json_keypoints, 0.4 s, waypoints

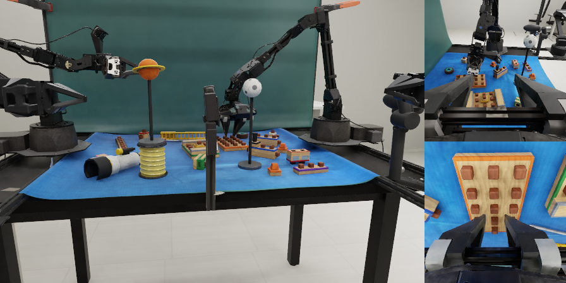R 116 -125 51, 25 4 -97, -14 99 1, 24. L -1 185 287, 0 -100 -5, -100 -1 4, 56. Camera -979 107 274, 96 -14 -22, -15 -99 0
{"right": {"points": [85.3, -130.2, 166.6, 118.6, -146.7, 50.4, 112.7, -103.6, 50.8]}, "left": {"points": [-1.2, 305.3, 292.7, -39.0, 185.2, 288.5, 37.4, 185.6, 285.0]}}

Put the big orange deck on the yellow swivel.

{"right": {"points": [90.6, -129.5, 144.7, 123.8, -146.2, 28.6, 118.1, -103.9, 28.7]}, "left": {"points": [-1.1, 305.3, 292.7, -38.9, 185.2, 288.6, 37.4, 185.6, 285.2]}}
